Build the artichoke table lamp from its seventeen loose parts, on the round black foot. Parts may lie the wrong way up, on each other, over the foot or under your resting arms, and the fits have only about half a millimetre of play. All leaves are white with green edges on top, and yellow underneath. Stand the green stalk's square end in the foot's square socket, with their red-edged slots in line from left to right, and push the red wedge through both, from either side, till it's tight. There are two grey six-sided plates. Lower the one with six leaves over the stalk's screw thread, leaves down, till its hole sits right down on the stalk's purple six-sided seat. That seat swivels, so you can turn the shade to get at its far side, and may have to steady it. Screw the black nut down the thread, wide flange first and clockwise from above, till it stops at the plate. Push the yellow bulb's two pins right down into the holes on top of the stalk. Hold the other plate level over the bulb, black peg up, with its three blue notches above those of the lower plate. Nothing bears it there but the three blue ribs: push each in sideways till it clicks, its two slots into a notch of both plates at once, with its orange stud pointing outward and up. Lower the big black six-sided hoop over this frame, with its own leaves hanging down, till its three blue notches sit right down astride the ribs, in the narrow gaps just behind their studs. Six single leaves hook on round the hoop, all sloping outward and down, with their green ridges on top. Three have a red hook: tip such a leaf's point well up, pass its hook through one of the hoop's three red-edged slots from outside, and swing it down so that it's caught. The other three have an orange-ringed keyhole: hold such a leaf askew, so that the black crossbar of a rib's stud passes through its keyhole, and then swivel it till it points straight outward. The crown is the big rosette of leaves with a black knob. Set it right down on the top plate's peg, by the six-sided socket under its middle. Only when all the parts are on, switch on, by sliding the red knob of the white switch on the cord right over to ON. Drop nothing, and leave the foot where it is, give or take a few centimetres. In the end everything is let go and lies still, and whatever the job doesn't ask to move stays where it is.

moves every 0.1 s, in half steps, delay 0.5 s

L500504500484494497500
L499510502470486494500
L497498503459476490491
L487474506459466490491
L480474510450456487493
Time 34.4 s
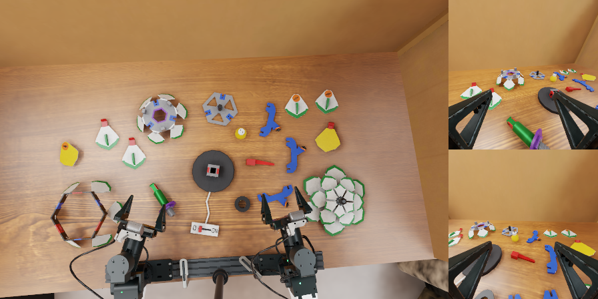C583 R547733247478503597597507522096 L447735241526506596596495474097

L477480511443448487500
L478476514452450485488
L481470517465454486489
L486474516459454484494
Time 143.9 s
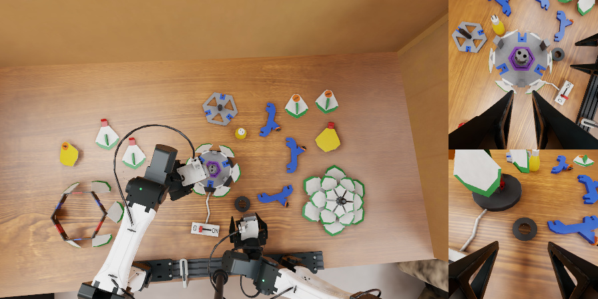C583 R522765225489568573599501515076 L479738258543589514539495408028

R502492507508502496500 L496476501506500496500
R500492506508502496500 L500488500
R501494504508502496500 L500496500
R501494504508502496500
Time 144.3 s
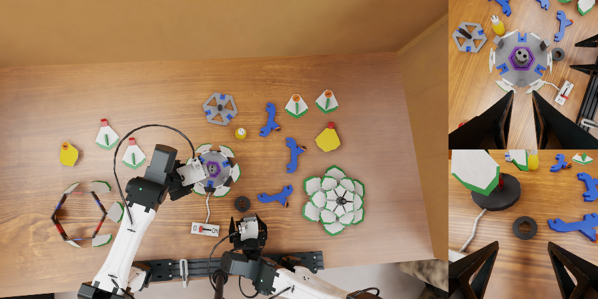C583 R522765225489568573599502513076 L478738258543589515539496408028

R502494505508502496500
R502494505506502494500
R502494505506502494500
R502494507506502496500
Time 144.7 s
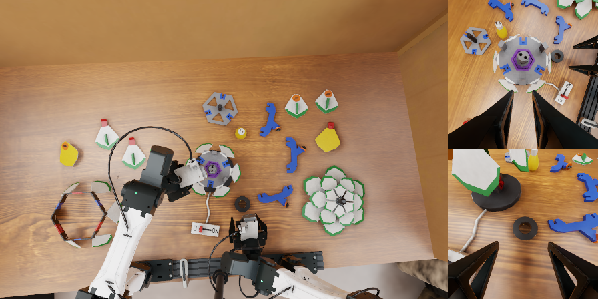C583 R522765225489567573599502513076 L478735258545588517539498408028

R500492506508502496500
R502494507506502496500
R502492507506502496500
R501492504506502496500
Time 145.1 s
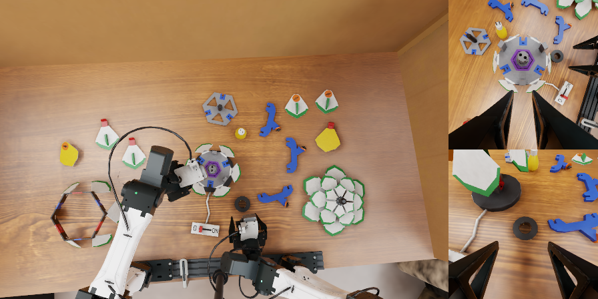C583 R522765225489567573599502513076 L478735258545588517539497408028

R500492506506502496500
R500492506508502496500
R500492506506500496500
R500492506506502496500
R500492506506502496500
R500492506506502496500
R500492506506500496500
R500492506506500496500
R500492506506500496500
R500492506508502496500
R500492506508502496500
R501492504505500498500
R499492504
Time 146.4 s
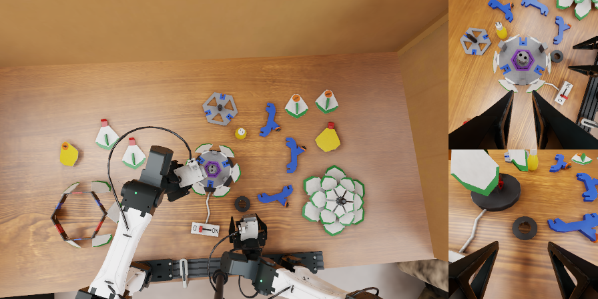C583 R522765225489567573599502513076 L478735258545588517539497408028

R497492503
R497492503
R497492503
R499492504
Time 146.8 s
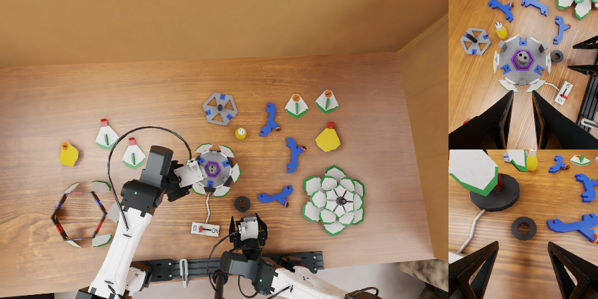C583 R522765225490567574599501512076 L478735258545588517539497408028

R497492503
R497492503
R499492504
R499492504
R499492504
R497492503
R499492504
R497492503
R497492503
R497492503
R497492503
R497492503
R497492503
R497494503
R497494501
R496496501
R496496501
R496496501
R492490504503502503500
R489482509502504505500
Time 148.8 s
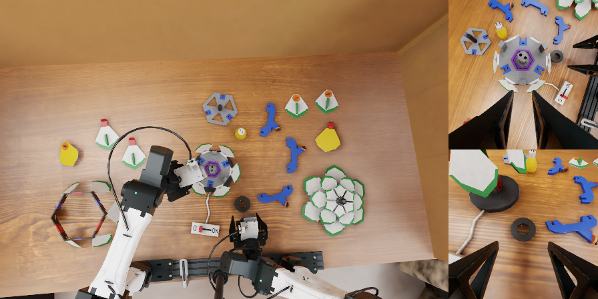C583 R522765226491566575599500512076 L478735258545588517539497408028

R484486516502514505500
R481494523502526505500
R493518532502524501500
R500530536501520503500
R512534534499514497500
R521538524495508490500
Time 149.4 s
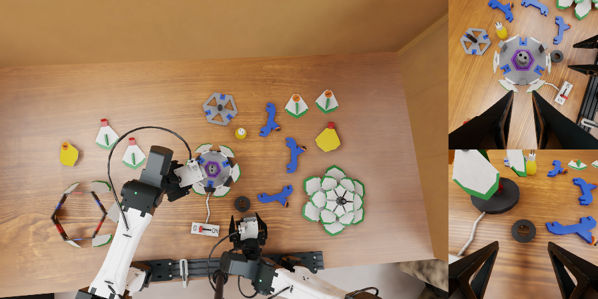C583 R521763227491565576599500512076 L478735258545588517539497408028

R524536515494504487500
R522538510494500487500
R519536507493500489500
R519536507493498489500
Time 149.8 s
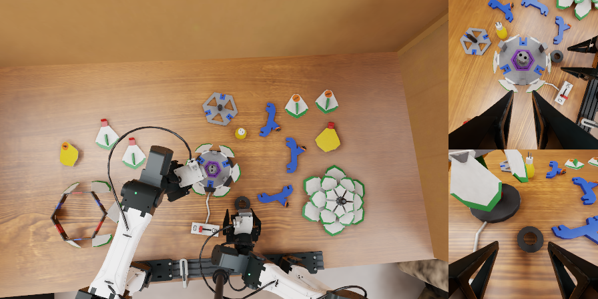C583 R518765232497563577600504501076 L478735258545588517539497408028

R519534507493500491500
R519536507493500491500
R520534503493500491500
R520530498493498491500
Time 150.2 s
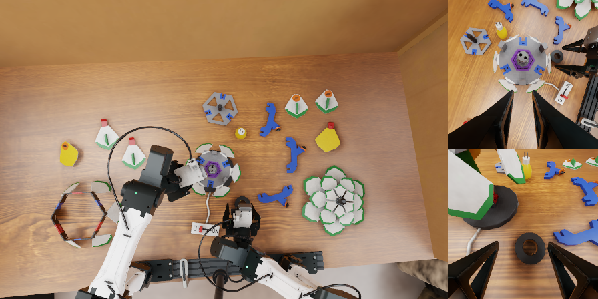C583 R518767235499563578600502500076 L478735258545588517539497408028

R519524494492498493500
R515522493491500495500
R513518492492500497500
R513518492494500498500
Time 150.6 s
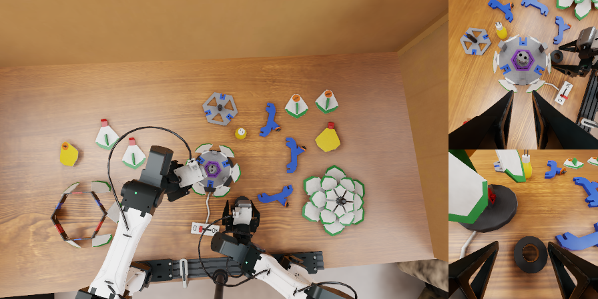C583 R518770238500563578600501499076 L478735258545588517539497408028

R513518492494500498500
R513518492494502498500
R513516494494502498500
R513514494
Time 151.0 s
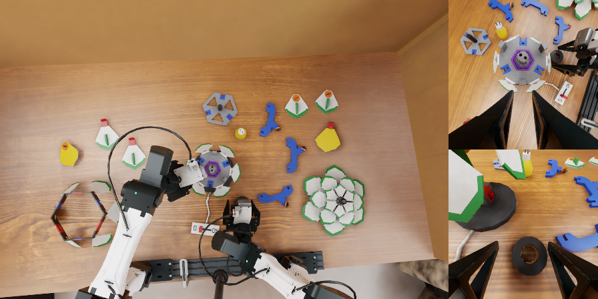C583 R519770238499563578600500500076 L478735258545588517539497408028

R513516494494500498500
R511514493
R511516493494502498500
R511516493
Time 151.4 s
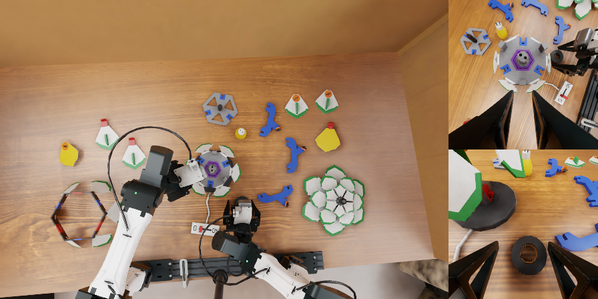C583 R519771237500563577600500500076 L478735258545588517539497408028

R511514493
R513514494
R512514496
R512514496
R510514495
R511514493
R510514495
R510514495
R510514495
R511514493
R511514493
R510514495
R512514496
R512514496
R511514493
R511514493
R515520493492502499500
R522526491490504499500
R525530488490506499500
R525526490490506499500
R520522492492504499500
R512514496494502498500
R503506497499500497500
R503504499
R504506499
R506506500
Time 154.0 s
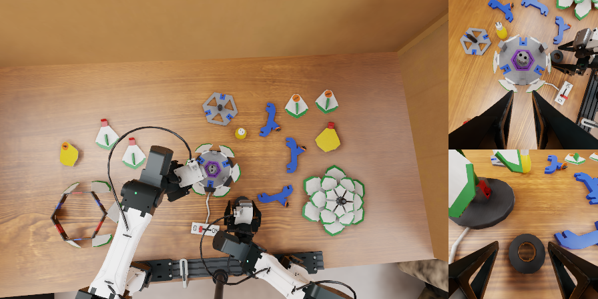C583 R520772237500564576600500500076 L478735258545588517539497408028

R506506500
R506506500
R506506500
R506506500
R504506499
R504506499
R504504499
R503502499
R503502499
R503502499
R504502499
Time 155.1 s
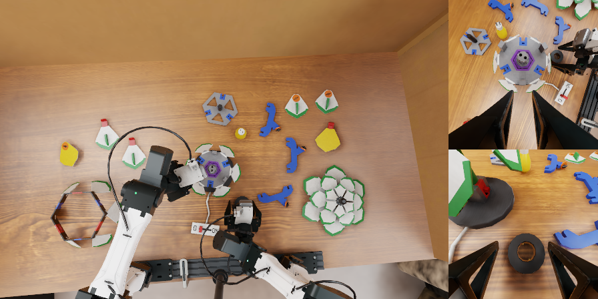C583 R520772237500565576600500500076 L478735258545588517539497408028

R504502499
R503502499
R503502499
R503502499
R504502499
R504502499
R503502499
R503502499
R503502499
R504502499
R504502499
R504502499498500499460
R503504499498500499460
R503504499498500499460
R503504497498500499463
R503504497498500499475
R503504497
R503504497
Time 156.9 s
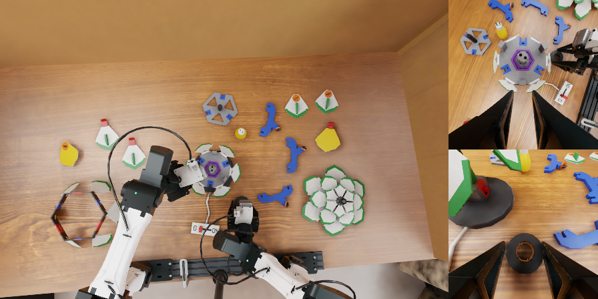C583 R520772237500564577600500500037 L478735258545588517539497408028

R503504497
R503504497
R503504497
R503504499
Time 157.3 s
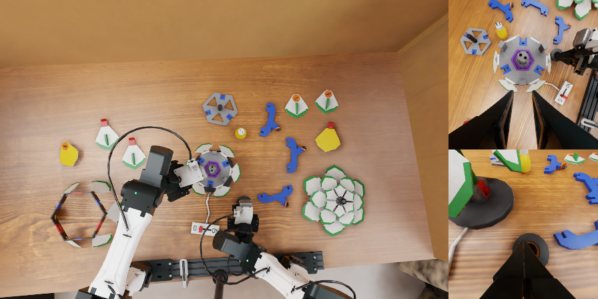C583 R520772237500564577600499500000 L478735258545588517539497408028

R503504499
R503504499
R503504499
R503504499
R503504497
R503504497
R503504499
R503504499
R503504497
R503504497
R501504498
R503504499
R503504499
R503504497
R501504496
R503504499
R501492485
R498478474
R491464471504500506519
R479456476506502515519
R478456478507504515533
R480458478507504515521
R482460479507504517530
R482460479505504517521
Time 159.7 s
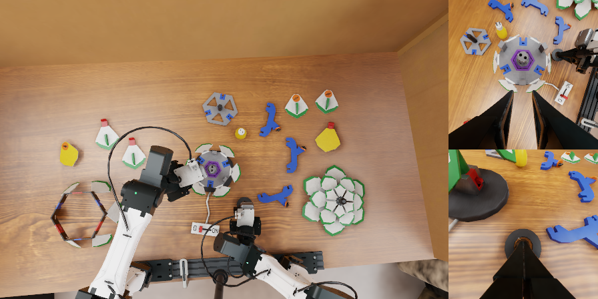C583 R523771233504566575600492501006 L478735258545588517539497408028

R481468487505504517510
R480476495505504517500
R485482499504504512500
R487484500503502510500
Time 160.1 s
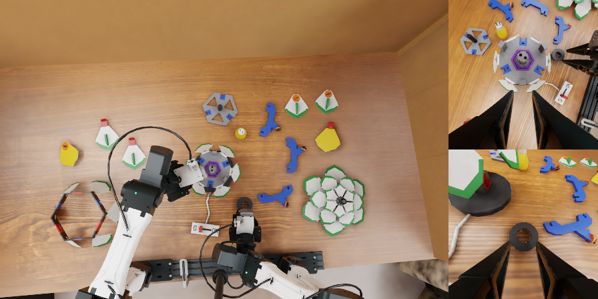C583 R522767228504566575600492501050 L478735258545588517539497408028

R487484502504500508500
R487484502504500508500
R487484502504500508500
R487484502504500508500
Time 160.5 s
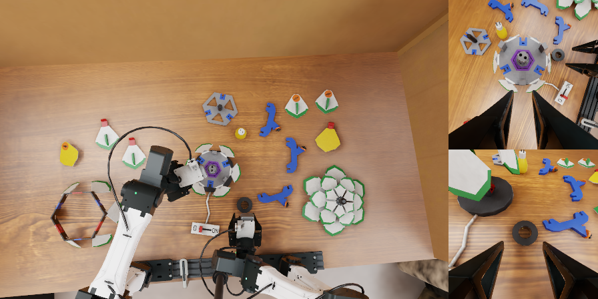C583 R522765227503565576600495500060 L478735258545588517539497408028

R487486502504500508500
R487486502504500508500
R489488500502500507500
R489488500502500507500
R489490500502500507500
R490490499
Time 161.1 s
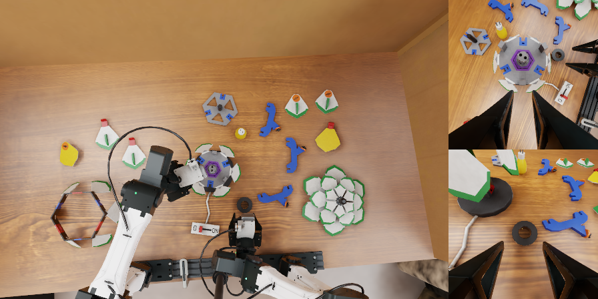C583 R522765227503565576600496499060 L478735258545588517539497408028

R490490499
R490490499
R491490501
R492490499
R492492499
R491490501
R492492499
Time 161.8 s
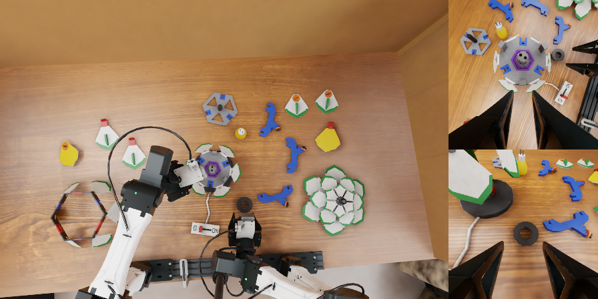C583 R521764227502565576600497499060 L478735258545588517539497408028

R492490499
R492492499
R491492501
R491490501
R492492499
R492492499
R491490501
R491490501
R492492499
R492492499
R491490501
R492492499
R492492499
R491492501
R492492499
R492492499
R491490501
R491490501
R492490499
R492492499
R491492501
R491490501
R492492499
R492492499
R491492501
R492492499
R492492499
R492492499
R491490501
R492492499
R494492500
R496494501
R496494501
R496494501
R496494501
R502502501500500500500
R508508503499500497500
R514522507498496499516
R523534512498494499516
R533552522495492490508
R529558525493494485500
R526558524492492480500
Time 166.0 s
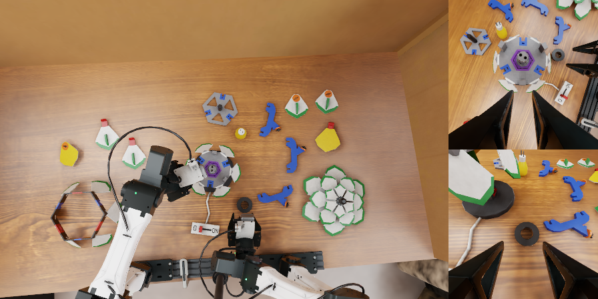C583 R521764227502565576600498499060 L478735258545588517539497408028

R527554514490492480500
R526546511489492482500
R520540509491494484500
R518538508492494487500
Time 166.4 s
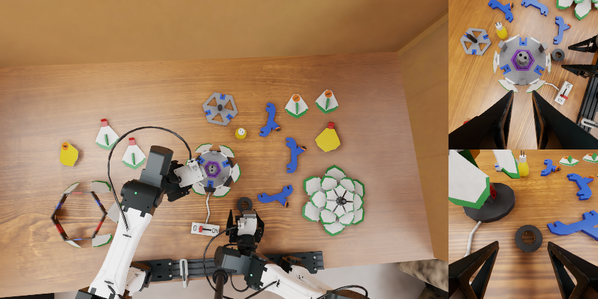C583 R521767230497563578600505499076 L478735258545588517539497408028

R518538504492494487500
R520532498491494489500
R519526494491496489500
R510514495493498495500
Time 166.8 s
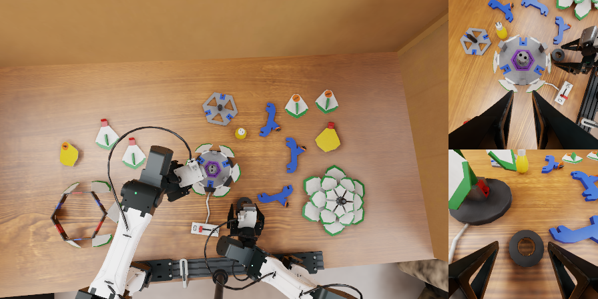C583 R522772235498563578600502500076 L478735258545588517539497408028

R501504496498498499500
R501506496
R503506497
R505506498
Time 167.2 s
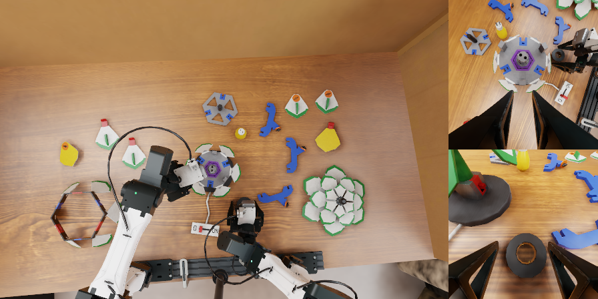C583 R522774237499564577600500502076 L478735258545588517539497408028

R505506498
R505506498
R505506498
R505506498
R505506498
R505506498
R503506497
R503504497
R501504498
hold
R501504498
R503504499
hold
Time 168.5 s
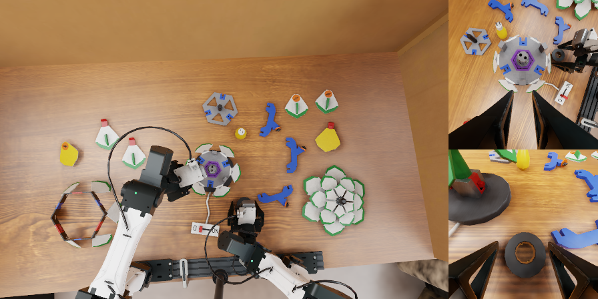C583 R522774236498564577600500502076 L478735258545588517539497408028

R503504499
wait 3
R501502498498500499460
R503502499498500499460
R501502498498500499460
R503502499498500499460
R503500499498500499460
R503500499498500499460
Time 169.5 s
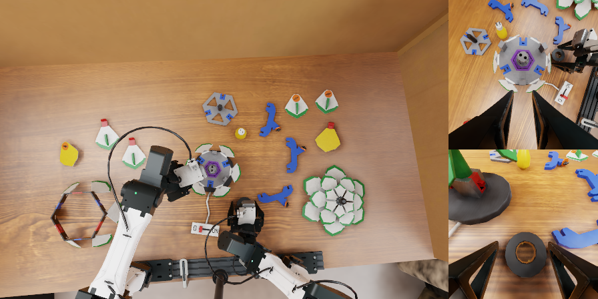C583 R522775236498564577600500503065 L478735258545588517539497408028

R500490500
R500480500
R494442500499500508490 L493486478501500496500
R483408500500498517490 L488474456501500492500
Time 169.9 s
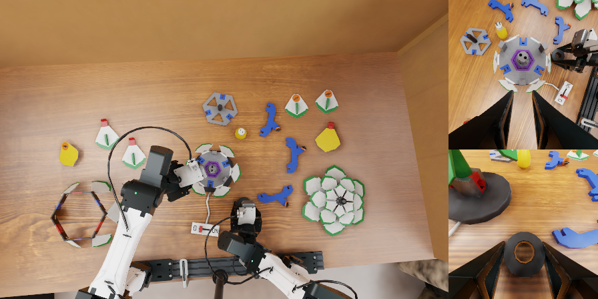C583 R522775236498564577600500503055 L478735258545588517539497408028

R460370499501498545490 L479452421503500486500
R449356493499496565490 L476444398502500482500
R446354483493494576490 L478440399501502479508
R447356477487494580490 L485440408500502477508
R446358473485492580490 L493436417500502475507
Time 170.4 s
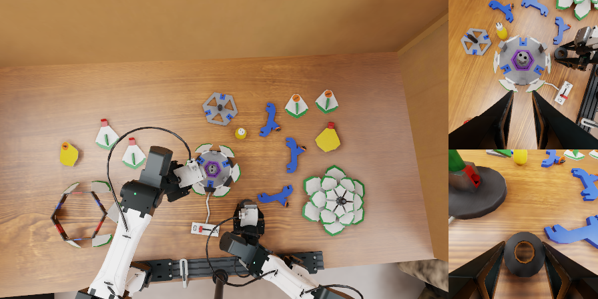C583 R525770234499567574600497504055 L477732256546587518540498408028

R447358469484490581490 L495430416499502472500
R450358466483490581490 L500428428501504473511
R453356465481490580490 L505422444505504472509
R456356463481490580490 L510404448512504466506
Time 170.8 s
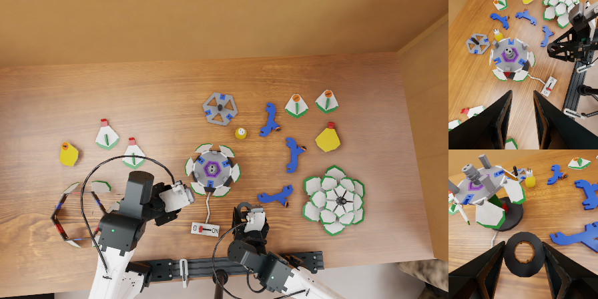C583 R519749232475564573595530506055 L472720240554581522541498409036

R458354462481488578490 L510392442516504459500
R460350463483488581490 L513382443527506446512
R460346463483488581490 L518382447536508438511
R463348462481488580490 L530372449531510441506
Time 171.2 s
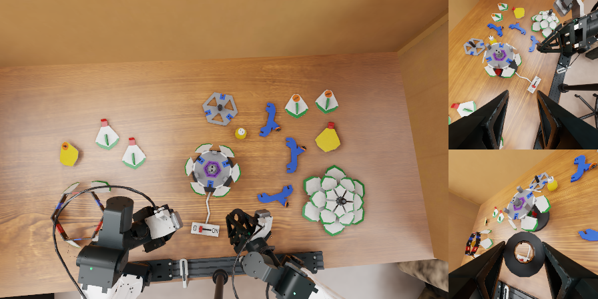C583 R512728228449552568575566507055 L469709227562575523542492410047

R465350460479488578490 L540360446523514447500
R468356459480486576490 L548362453506512460500
R468364464479488571490 L550380465486508472500
R476388472482492559490 L548412478474502483500
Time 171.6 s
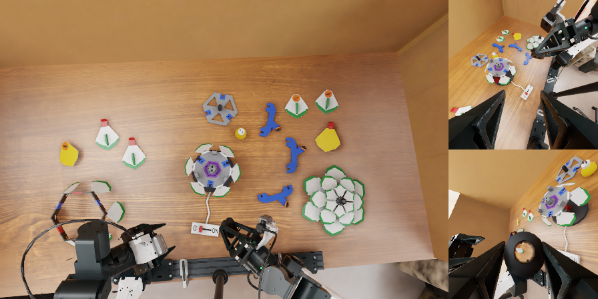C583 R507709224431534564547588505055 L468695219574560531544492410057

R481406481483494549490 L539444499466494488500
R489424488485498537490 L528474518463486496500
R493432489489498532490 L520488528468484500500
R497442490491498526490 L515494529477484500500
